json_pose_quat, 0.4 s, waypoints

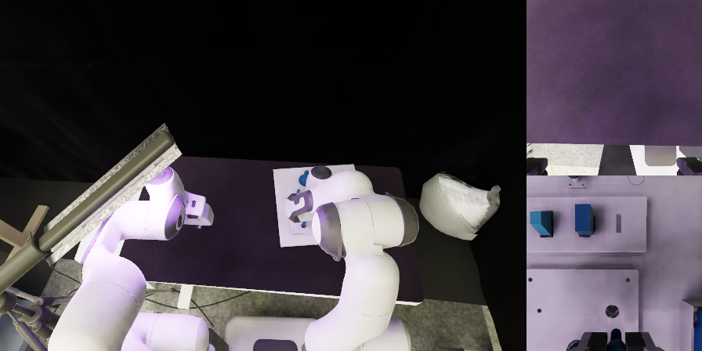R 496 -202 63, -3 1 -100, 8 -100 -1, 11. L 328 243 305, 0 1 -100, -5 -100 -1, 78. Camera -102 -42 1215, 56 3 -83, 2 -100 -3
{"right": {"position": [0.496, -0.202, 0.063], "rotation": [0.004, -0.999, -0.041, 0.014], "gripper": 0.011}, "left": {"position": [0.328, 0.243, 0.305], "rotation": [0.006, -1.000, 0.024, -0.001], "gripper": 0.078}}

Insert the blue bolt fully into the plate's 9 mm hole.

{"right": {"position": [0.506, -0.197, 0.047], "rotation": [0.001, -0.999, -0.041, -0.002], "gripper": 0.000}}
